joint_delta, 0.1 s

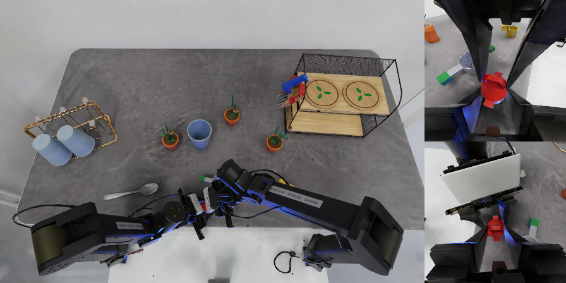R joints 55 87 48 -22 -23 -37, 145 16 66, -10 59 -80, 99 14 -2, 31. L joints -63 86 9 45 -1 2, 144 22 19, 38 -74 -55, -89 -46 0, 44. Camera -7 2 887, 41 1 -91, 1 -100 -1

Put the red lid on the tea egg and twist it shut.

R529475466545560616469 L500500500500500499456
